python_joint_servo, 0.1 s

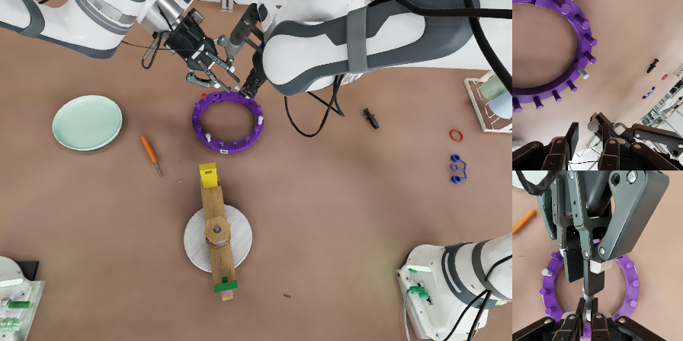R joints 58 17 -11 -121 28 157 -42, 446 -38 163, 14 36 -92, 92 -40 -1, 10. L joints -21 32 -16 -102 -59 126 -15, 457 -2 176, -34 -74 -59, 48 -67 57, 31. Camera -3 7 706, 38 -11 -92, -4 -99 10
right.servo_j([1.008, 0.301, -0.196, -2.105, 0.492, 2.732, -0.736])
right.gripper.move(0.010)
left.servo_j([-0.371, 0.560, -0.287, -1.784, -1.025, 2.198, -0.266])
left.gripper.move(0.031)

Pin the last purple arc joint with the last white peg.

right.gripper.move(0.000)
left.servo_j([-0.386, 0.590, -0.290, -1.759, -1.033, 2.215, -0.288])
